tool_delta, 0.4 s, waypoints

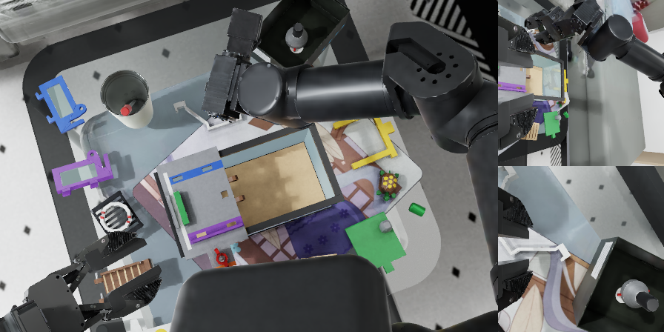R -17 1118 373, 7 97 25, 97 -1 -25, 25. L -143 858 56, 77 39 50, 49 14 -86, 31. Camera 1174, 0 98 21, 100 0 0

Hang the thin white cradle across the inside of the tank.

R499501511500500500499 L513377555461499520501
